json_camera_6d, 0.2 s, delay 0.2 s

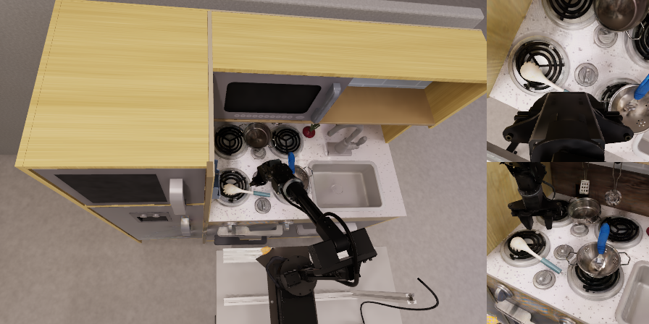R 53 50 865, -23 17 96, 87 -41 28, 33. Camera 1005, 13 -37 -92
{"arm": {"position": [0.053, 0.050, 0.865], "rotation": [-0.446, -0.893, 0.057, 0.866, -0.414, 0.279], "gripper": 0.033}}

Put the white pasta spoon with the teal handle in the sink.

{"arm": {"position": [0.053, 0.061, 0.887], "rotation": [-0.650, -0.757, -0.068, 0.693, -0.627, 0.355], "gripper": 0.032}}
